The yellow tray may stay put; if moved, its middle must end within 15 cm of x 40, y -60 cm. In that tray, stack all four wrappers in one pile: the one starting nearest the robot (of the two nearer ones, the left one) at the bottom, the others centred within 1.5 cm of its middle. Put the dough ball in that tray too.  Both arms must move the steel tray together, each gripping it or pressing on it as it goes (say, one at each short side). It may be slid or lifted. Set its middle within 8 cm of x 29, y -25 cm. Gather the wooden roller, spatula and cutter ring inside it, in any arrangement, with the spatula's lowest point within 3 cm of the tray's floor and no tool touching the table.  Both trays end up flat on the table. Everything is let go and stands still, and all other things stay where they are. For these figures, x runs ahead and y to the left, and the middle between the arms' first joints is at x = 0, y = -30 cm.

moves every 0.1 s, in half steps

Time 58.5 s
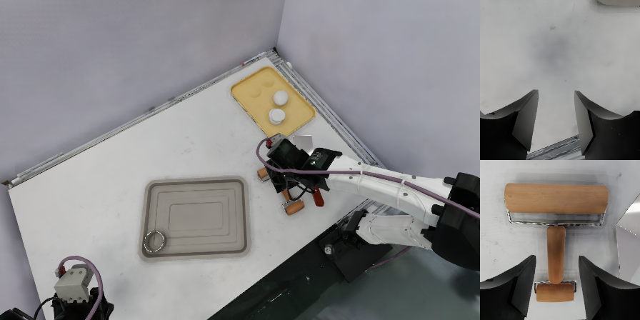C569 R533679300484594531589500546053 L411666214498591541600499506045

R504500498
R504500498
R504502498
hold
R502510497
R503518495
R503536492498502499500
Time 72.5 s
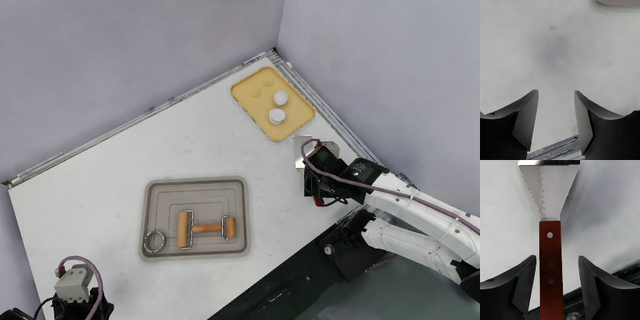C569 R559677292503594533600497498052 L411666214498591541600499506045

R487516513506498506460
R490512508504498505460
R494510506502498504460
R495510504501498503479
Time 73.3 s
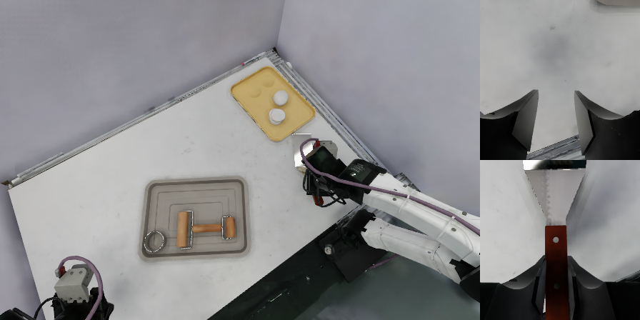C569 R557678294501593536600499498023 L411666214498591541600499506045

R498448496499496502490
R493414496500492500490
R460392495501474503490
R426384497502458504490
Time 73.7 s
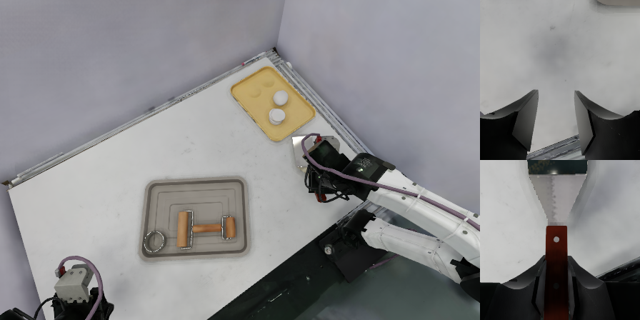C569 R555669294500594535600499503023 L411666214498591541600499506045

R383406488502430501490
R356432482498412499490
R333450484500400500490
R324458488501394506490
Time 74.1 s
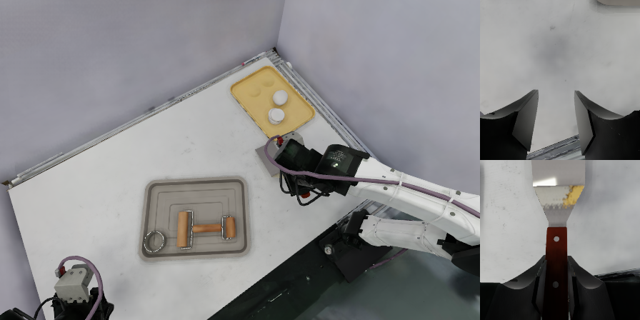C569 R535662291490595529590496544023 L411666214498591541600499506045

R312464494503392509490
R304468493503388514490
R300474491503384514490
R300480488502382516490
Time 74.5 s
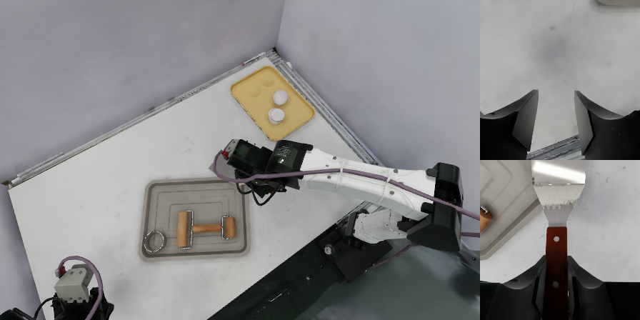C569 R509662291478596519557496582023 L411666214498591541600499506045

R309492485502386516490
R318502482500388514490
R357520473497404512490
R389534468495420508490
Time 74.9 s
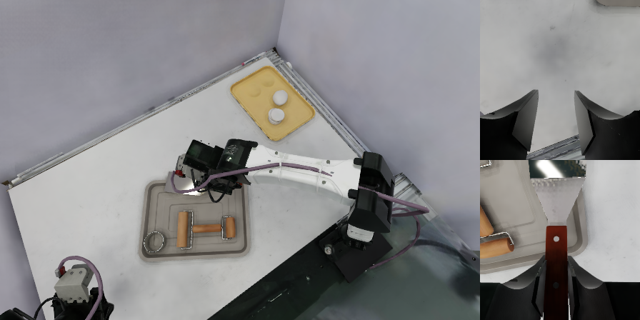C569 R484667291470595507513497599023 L411666214498591541600499506045

R434536473495446508490
R455530480496466509490
R469518482496478509490
R476510482496486509490
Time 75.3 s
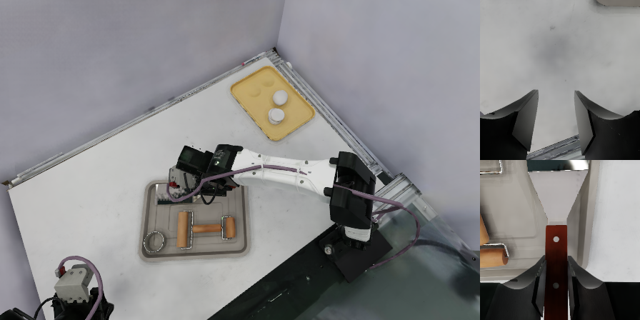C569 R480673291469595502498497600023 L411666214498591541600499506045

R479504481496490509490
R480498482496492509490
R483496482496492507490
R485492483496492507490
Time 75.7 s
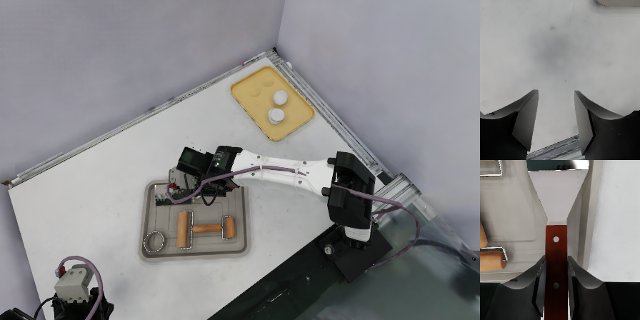C569 R479674291468595502497497600023 L411666214498591541600499506045

R485492483496494507490
R485492483496494507490
R487492484496494507490
R487492487496496507490
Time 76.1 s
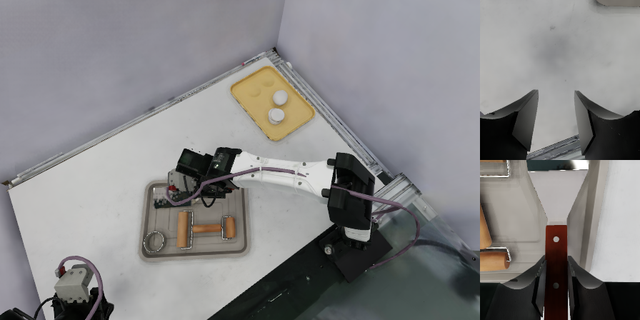C569 R478674289468595500494498600023 L411666214498591541600499506045

R490492493497498505490
R493494500
R496494502
R495494504
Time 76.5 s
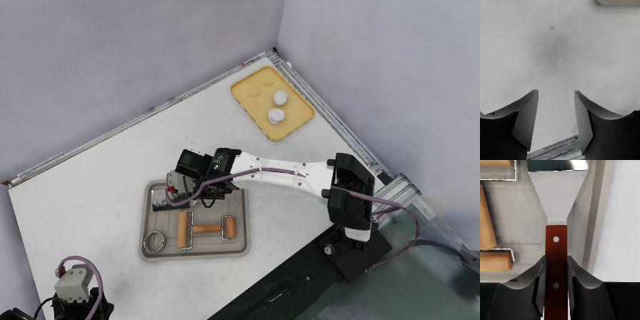C569 R477674288466594498494499600023 L411666214498591541600499506045

R497494505
R498494503
R498494503
R498494503
R498494503
R496494502
R497494501
R497494501
R496496502
R498500503
R501506503
R502518504
R505528503
R506532502
R510536499
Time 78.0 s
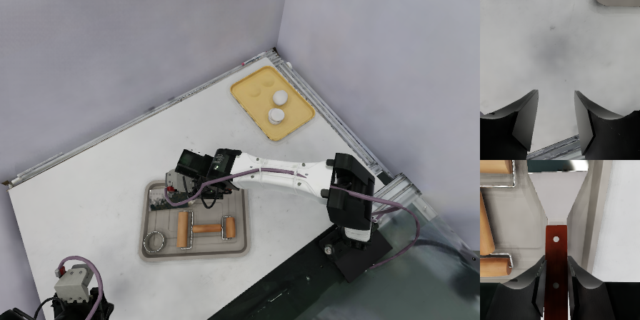C569 R476675288464593499494498600023 L411666214498591541600499506045

R513532499501500496525
R513526499501500496525
R513526499499500494523
R521528497498500492500
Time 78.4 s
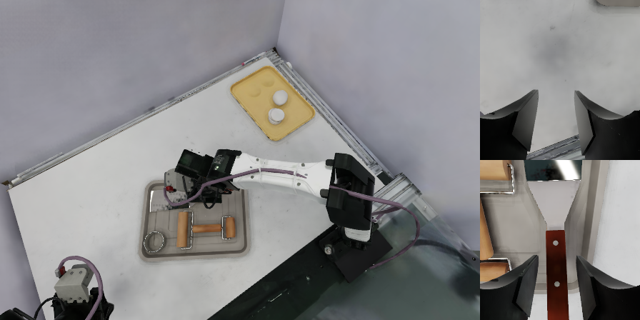C569 R474675289462592500494497600046 L411666214498591541600499506045

R525516495498500489500
R525504495498500489500
R529468495498500489500
R532434495497500491500
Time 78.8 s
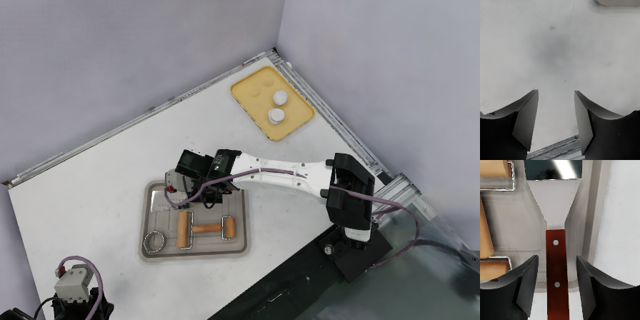C569 R475674289463593499494498600046 L411666214498591541600499506045

R552402501497500493500
R572384507
R617394512498500499500
R644412518499500502500
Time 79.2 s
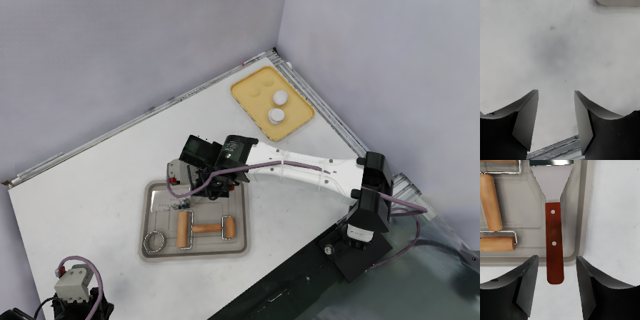C569 R483659291460592500494497600046 L411666214498591541600499506045

R665456517497500501500
R678496513495498497500
R664532512496496495500
R648550511497494498500
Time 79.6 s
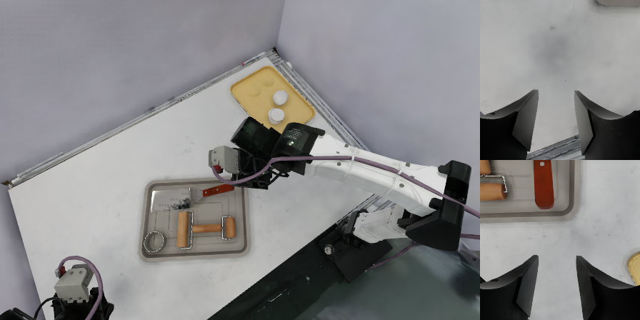C569 R508655295459591501498498600046 L411666214498591541600499506045

R607548508497492501500
R572542504498490503500
R533526500498490503500
R513520494499490502500
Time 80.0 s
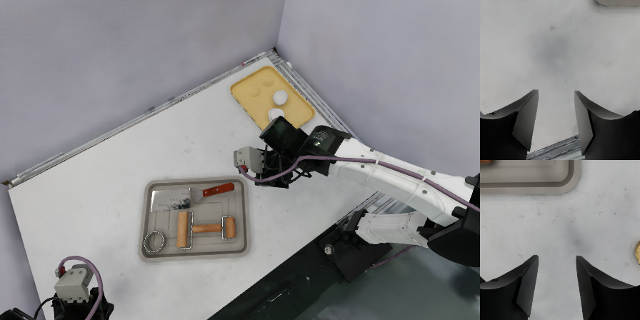C569 R520659297458591501497498600046 L411666214498591541600499506045

R507514493497494501500
R508512491
R512514489
R514514490495498497500
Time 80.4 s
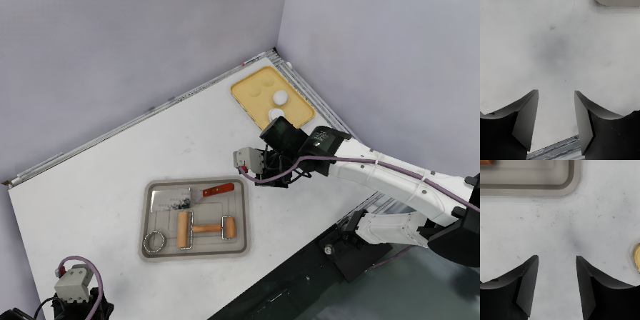C569 R519660296456590500494497600046 L411666214498591541600499506045

R513512492
R509506494
R505502496
R505500496
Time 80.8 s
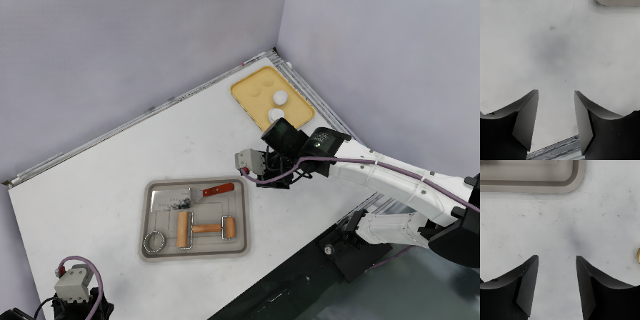C569 R520661296457590499494499600046 L411666214498591541600499506045

R504500498
R504500498
R504502498
hold
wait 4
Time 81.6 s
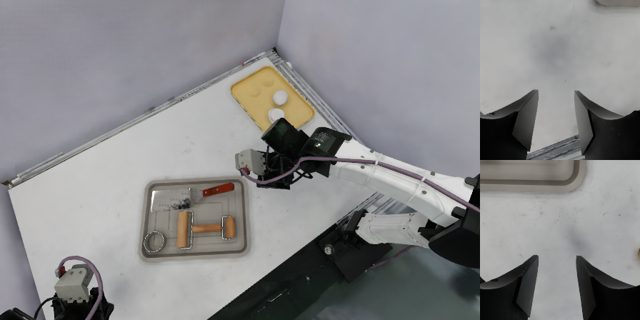C569 R520661296457590498494499600046 L411666214498591541600499506045

hold
hold
hold
hold
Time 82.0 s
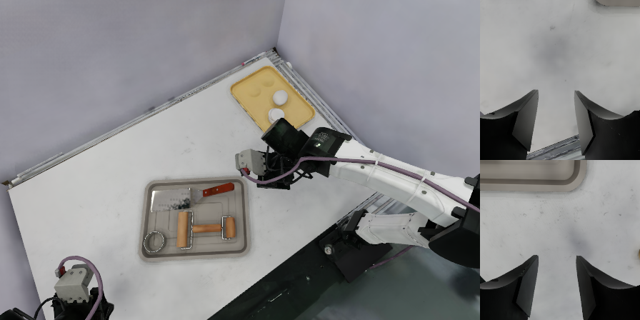C569 R521661296457590498494499600046 L411666214498591541600499506045

hold
hold
hold
hold
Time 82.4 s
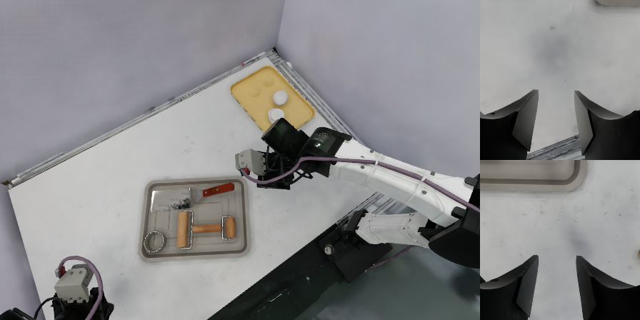C569 R521661296457590498494499600046 L411666214498591541600499506045

hold
hold
hold
hold
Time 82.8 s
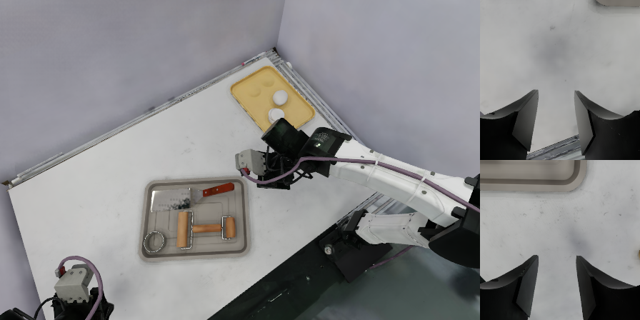C569 R521661296457590498494499600046 L411666214498591541600499506045

done
